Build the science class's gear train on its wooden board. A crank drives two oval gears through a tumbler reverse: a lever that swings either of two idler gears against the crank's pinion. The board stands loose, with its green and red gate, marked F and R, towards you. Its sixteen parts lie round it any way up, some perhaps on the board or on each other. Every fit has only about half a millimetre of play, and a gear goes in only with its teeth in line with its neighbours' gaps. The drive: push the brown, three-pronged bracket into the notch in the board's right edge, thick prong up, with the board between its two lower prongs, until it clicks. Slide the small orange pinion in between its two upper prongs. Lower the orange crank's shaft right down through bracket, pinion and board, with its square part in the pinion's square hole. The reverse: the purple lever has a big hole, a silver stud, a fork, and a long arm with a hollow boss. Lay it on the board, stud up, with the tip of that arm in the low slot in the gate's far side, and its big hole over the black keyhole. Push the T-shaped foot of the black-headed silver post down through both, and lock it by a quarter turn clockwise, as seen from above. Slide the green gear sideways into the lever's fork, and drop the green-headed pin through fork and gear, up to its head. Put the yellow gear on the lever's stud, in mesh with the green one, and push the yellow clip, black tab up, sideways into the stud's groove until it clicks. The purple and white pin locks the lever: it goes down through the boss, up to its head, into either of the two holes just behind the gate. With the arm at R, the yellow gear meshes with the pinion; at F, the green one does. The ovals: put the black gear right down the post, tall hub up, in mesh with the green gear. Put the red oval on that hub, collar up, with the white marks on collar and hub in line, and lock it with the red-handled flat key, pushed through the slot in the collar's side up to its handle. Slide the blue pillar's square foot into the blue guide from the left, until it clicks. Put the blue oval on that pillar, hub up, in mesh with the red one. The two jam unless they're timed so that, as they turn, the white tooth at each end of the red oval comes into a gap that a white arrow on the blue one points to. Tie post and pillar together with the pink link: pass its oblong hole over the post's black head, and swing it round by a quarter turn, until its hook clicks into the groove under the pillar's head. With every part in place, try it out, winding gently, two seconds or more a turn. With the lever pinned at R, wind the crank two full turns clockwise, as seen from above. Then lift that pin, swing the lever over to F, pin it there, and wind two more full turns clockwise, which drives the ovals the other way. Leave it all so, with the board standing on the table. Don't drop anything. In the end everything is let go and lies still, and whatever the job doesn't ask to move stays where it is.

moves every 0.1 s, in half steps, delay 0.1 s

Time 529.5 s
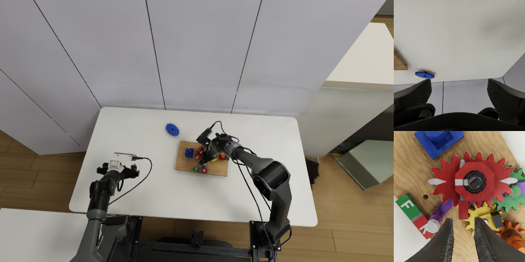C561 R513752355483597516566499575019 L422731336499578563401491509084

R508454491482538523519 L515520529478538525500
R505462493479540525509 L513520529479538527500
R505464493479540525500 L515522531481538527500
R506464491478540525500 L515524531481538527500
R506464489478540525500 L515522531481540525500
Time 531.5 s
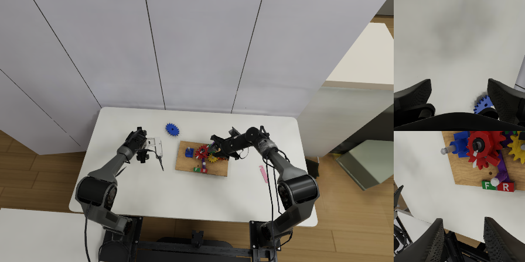C561 R516727349434575504570564468038 L436746365487593534489464593084

R503462484471530529500 L514522535489542529500
R502462486471530529500 L514522535489542529500
R502464486470528531500 L512524535489542529500
R500472490480518523500 L512524535489540529500
R499480492489510514500 L512524535489540529500
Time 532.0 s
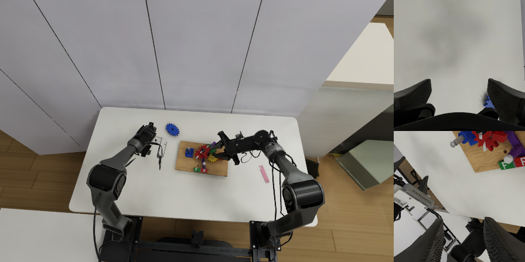C561 R517722348423563507549566443038 L440750374482592534523470593084

R497486493495504507500 L512524535489540531500
R499488494 L512524535489542531500
R499490496 L512524537491542531500
R499490496 L512524537491540531500
R499492496 L510522536491538531500
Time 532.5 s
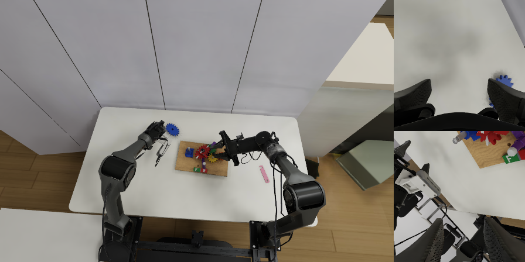C561 R517721347421561507545566440038 L444754383475590536554482582084

R501494496 L509520532491534529500
L504516523492526523500
L501518516493518517500
L496520511494512513500
L495520507494510511500
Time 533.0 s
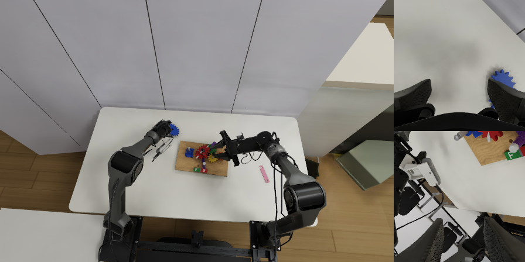C561 R517720347420560507544566439038 L446757389471587538571493570084

L495520507496508510500
L497520508496508510500
L498520510496508510500
L499518508497508508500
L499512506499506506500
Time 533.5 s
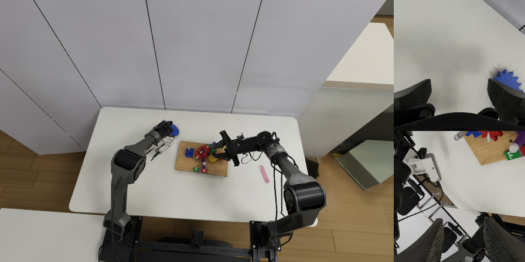C561 R517720347420560507544566439038 L446761391468587538575498567084

L500506502
L500504500
L498506500
L498506500
L498506500
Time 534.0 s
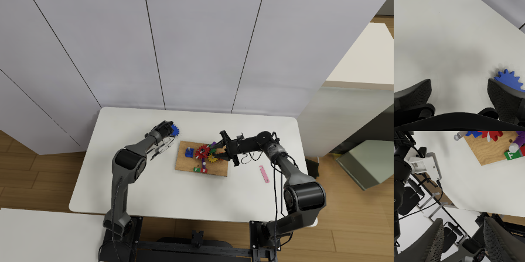C561 R517720347420560507544566439038 L446761391467586538576500565084

L498504498
hold
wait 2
L524504512
L549506525498500502500
L569506534
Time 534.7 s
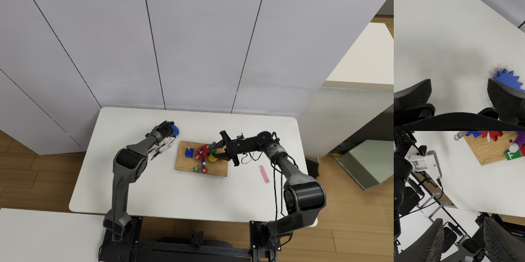C561 R517720347420560507544566439038 L448762393467586539577500564084

L575506533
L572506531
L555504524
L541512519
L529518517
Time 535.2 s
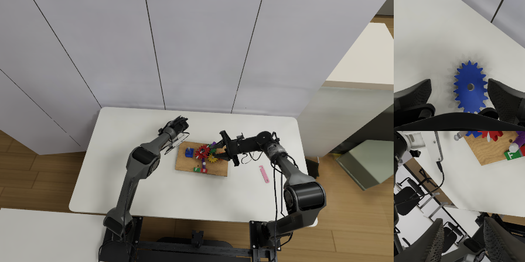C561 R517720347420560507544566439038 L462764401467586540577500564084

L524522514496496497500
L517516509
L508516503
L500514502
L498516502
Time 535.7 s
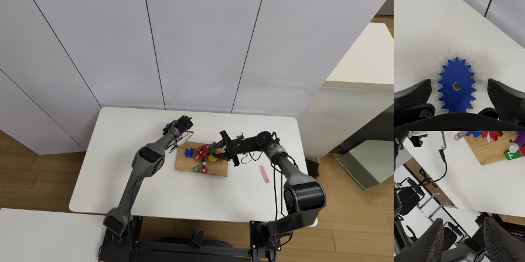C561 R517720347420560507544566439038 L466769404467586539576500565084

L497516504
L497514506
L497508508
L497506508
L496504510
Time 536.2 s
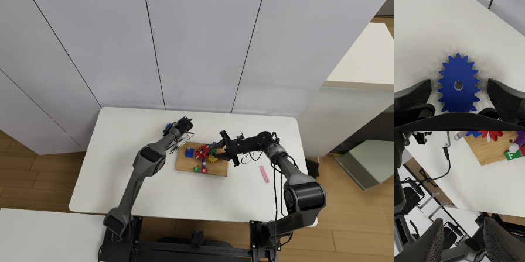C561 R517720347420560507544566439038 L466772403466587537576502565084

L496502510
L497500508
L495500505
L495498505
L495498505502498498460
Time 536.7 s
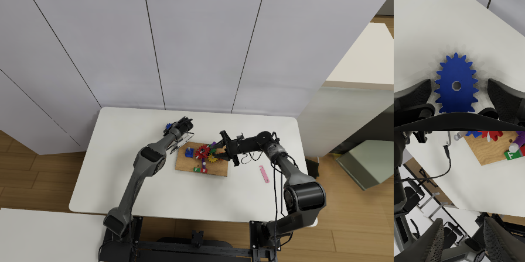C561 R517720347420560507544566439038 L467773404467587537576502564084

L495498505502498498460
L495498503502498498460
L496498501502500500460
L496498499500500500460
L496500499500500500460
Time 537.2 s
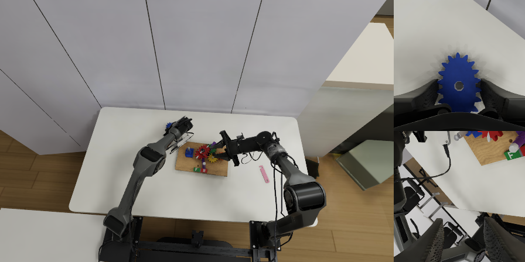C561 R517720347420560507544566439038 L466773404467586538576500565061

hold
hold
hold
hold
hold
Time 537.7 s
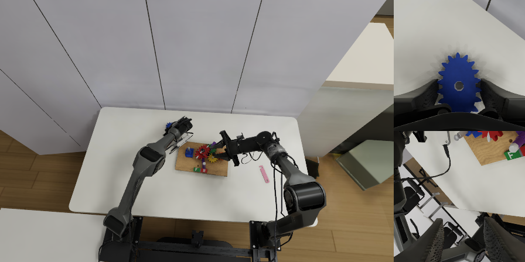C561 R517720347420560507544566439038 L466773405468586539576500564061

R479510504498492500500 L500474500
R460518509496484499500 L500450500
R436528517494476499500 L497438504507494495490
R422534517492470499500 L500430510514488490490
R427534514494470497500 L502438513516486489490
R430540506496476497500 L498456514519480483490
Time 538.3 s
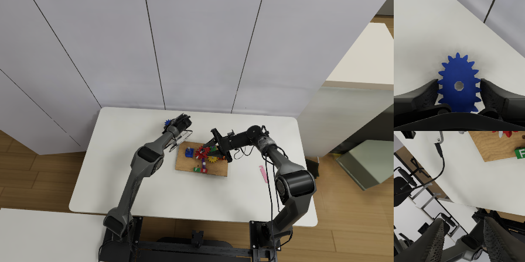C561 R508723350420559496551564442038 L465765405468586540574496567061

R431546500496482497500 L495468515524474480490
R441542498498488498500 L497472520529472475490
R451534500502494498500 L500470524531472473490
R469520505 L502468523531472471490
R480510509 L502466523530472469490
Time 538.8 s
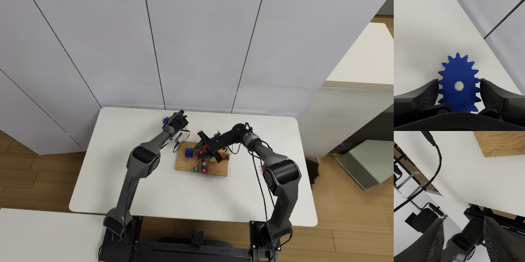C561 R497730349421560485557562446038 L463761407472583547558475578061

R488508510 L503466521530472467490
R490506508 L505466519528472466490
R490508508 L506466515528474464490
R490506508 L508466514527476464490
R493506507 L508466512525476462490
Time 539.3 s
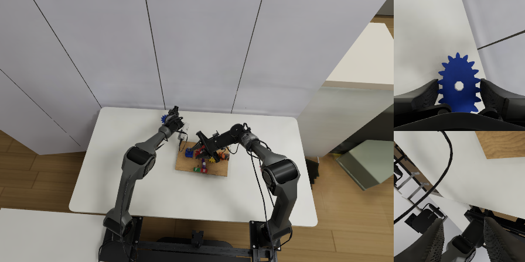C561 R496731349421560486557562447038 L463757410478580556533451581061

R495502503 L510466512525476462490
L511466508523476459490
L513466506522476457490
L515466505520478457490
L516466503520478457490
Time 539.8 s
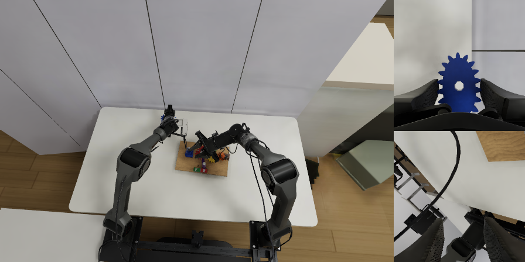C561 R495731350422561487557563447038 L463754410487576564503436577061

L516468499518480454490
L517470495516480454490
L517470495512482455490
L519470493511484457490
L517472497510488465490
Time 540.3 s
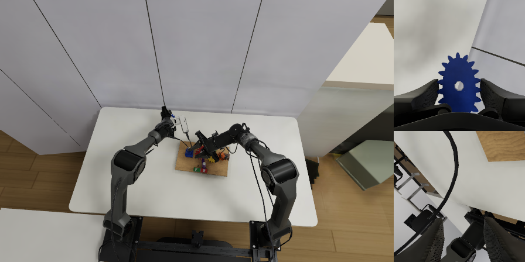C561 R495731350422561487557563447038 L464751408498572569472433569061

L517474495507490469490
L517476495505490470490
L517476493505490468490
L517478495504492474490
L514480500505496485490
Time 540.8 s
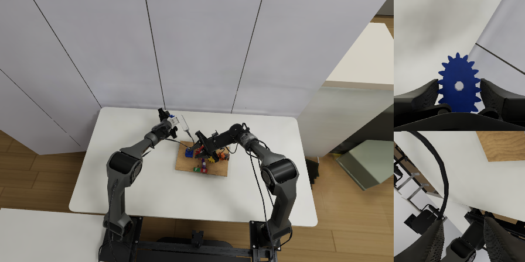C561 R495731350422561487557563447038 L466749406505570571453439564061

L511482504505500493490
L509484506505502495490
L510484504505502497490
L509482506
L508486503
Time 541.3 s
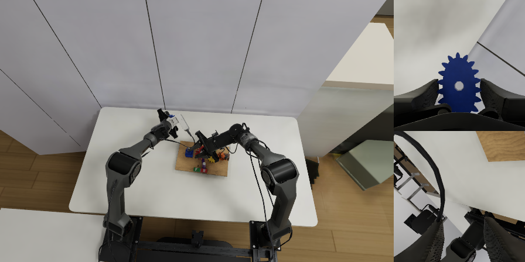C561 R495731350422561487557563447038 L466748406507570571450441563061

L506490503
L505492505
L504494503
L502496502
L502496502
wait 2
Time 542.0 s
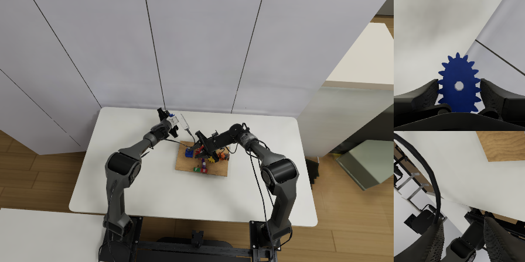C561 R495731350422561487557563447038 L466747406508569572449440562061

hold
L507496483498500486490
L514492466499500469490
L524490441499508461490
L527492426499516459490
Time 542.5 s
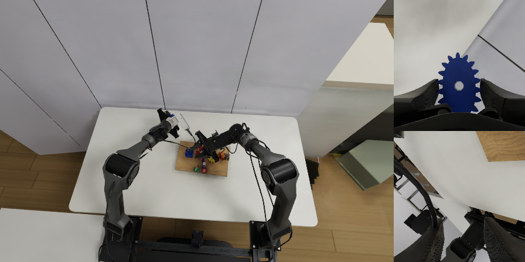C561 R495731350422561487557563447038 L469745403515567573445445562061

L521496439499516471490
L521494439497512469490
L520492432492508462490
L518494430485500455490
L517496436482494454490
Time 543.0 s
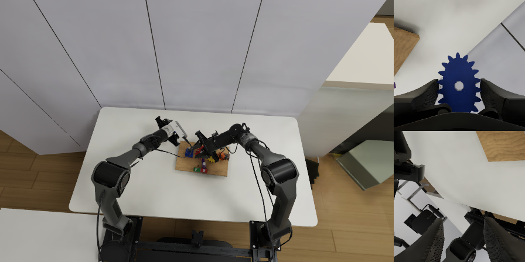C561 R495731350422561487557563447038 L474741390537561570439460568061

L516500442477492455490
L513502445475490455490
L511502445473490457490
L512502443471490456490
L512502441471490458490
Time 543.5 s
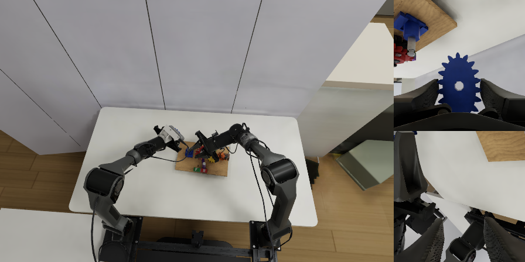C561 R495731350422561487557563447038 L477739379552557564427491567061

L513502439469490458490
L513504437468492460490
L511504437466492462490
L511504435466492462490
L511502435464492461490
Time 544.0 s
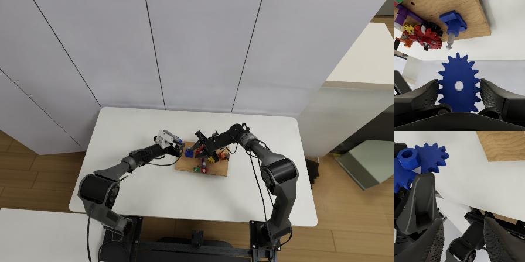C561 R495731350422561487557563447038 L480738368563552557424525561061

L512502433464494463490
L510502433462494463490
L510502433461496465490
L510502433461496467490
L506504452472498477490
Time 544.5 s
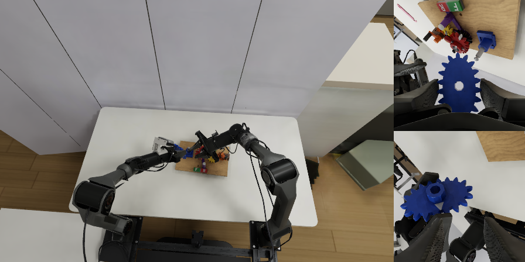C561 R495731350422561487557563447038 L482736355573548549432556547061

L507506457473498481490
L507508461474498483490
L507508459474498483490
L506508466478500486490
L510512479485500491490
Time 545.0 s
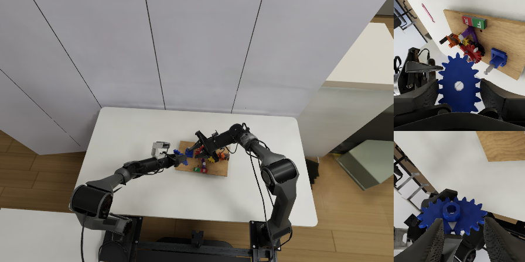C561 R495731350422561487557563447038 L484735348578545543440572535061

L512514488491500494490
L513518494492500497490
L515520494494500497490
L517522497494500499490
L515520496
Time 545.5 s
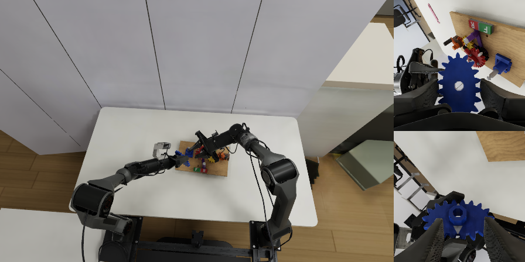C561 R495731350422561487557563447038 L486736347580543542442575532061

L509516497
L504514499
L502514498
L502514498
L500514498
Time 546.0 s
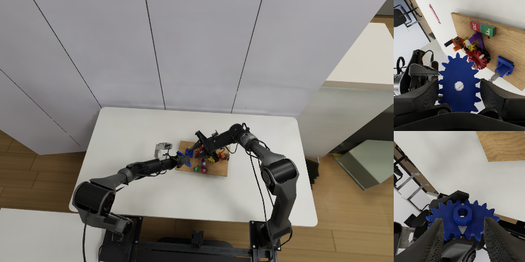C561 R495731350422561487557563447038 L487737347580543541443576531061

L500510498
L500508498
L500504498
hold
hold
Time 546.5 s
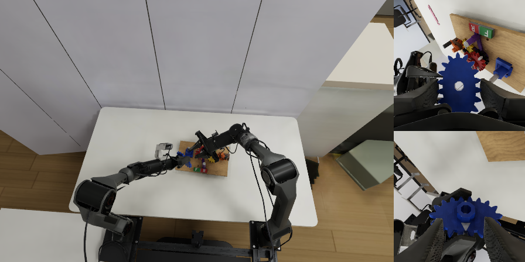C561 R495731350422561487557563447038 L488738347580544541442576531061

hold
R487512494496500499500
R477522490492498497500
R471528489490498496500
R481520493492500497500
R484516497
R486512500
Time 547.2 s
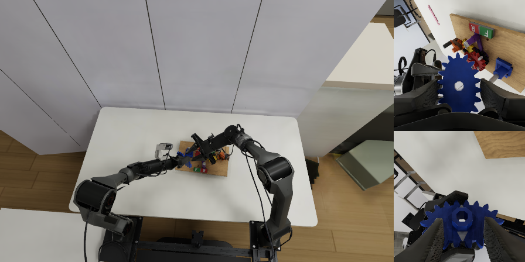C561 R491735348423561483559560446038 L488738347580544541442576531061

R484512499
R484512499
R486512500
R490508500
R489508502
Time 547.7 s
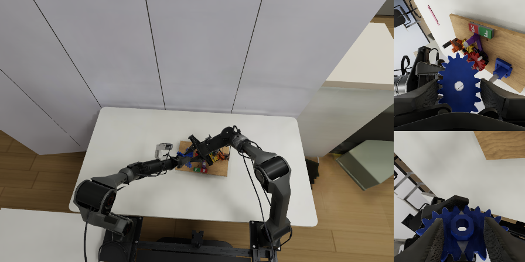C561 R488737347423561483559559445038 L488738347580544541442576531061

R487506502
R492504501
R496502501
hold
hold
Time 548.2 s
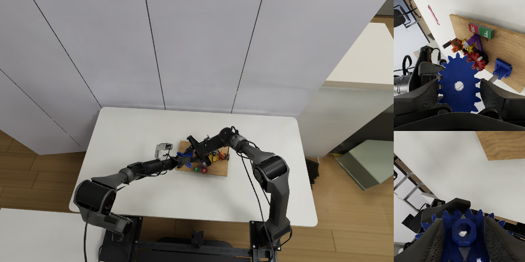C561 R486738347423561483559559445038 L488738347580544541442576530061

R500502502502500500462
R500502502502500500462
R500502502502500500478
R500502502502500500479
R500502502502500500479
R500500502502500500479
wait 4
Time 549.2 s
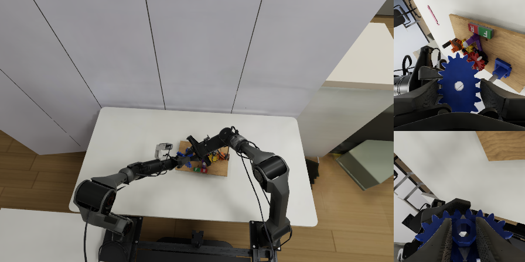C561 R486738347423561483559559445022 L487738347580544541442576530061

L500500500500500498514
L500500500500500498512
L500500500500500498509
R501500496
R501500494
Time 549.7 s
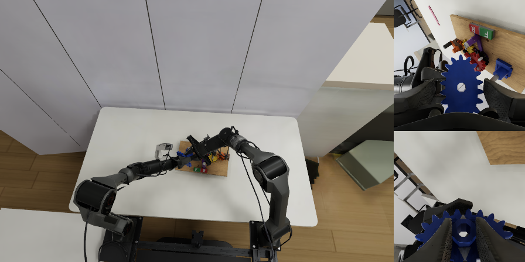C561 R486739348423562485559561447022 L488738346580544541443576531072

R501500494
R501500494 L492498499
R501500494 L485494493
R501500496 L476488488
R501498496 L472482485
